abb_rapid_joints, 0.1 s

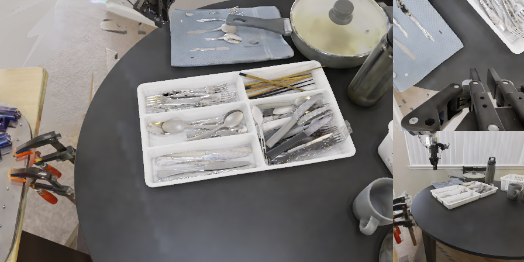R joints 1 24 36 -121 -21 139 -89, 463 343 199, 0 1 -100, -64 -77 0, 17. Camera 517 -243 766, 1 45 -89, 100 -6 -2
MoveAbsJ [0.9,24.5,36.1,-120.8,-20.8,138.6,-88.9], vmax, fine, tool0;
g_MoveTo 16.7;

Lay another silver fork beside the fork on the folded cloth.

MoveAbsJ [0.7,23.6,36.5,-121.7,-21.2,139.0,-87.8], vmax, fine, tool0;
g_MoveTo 17.4;
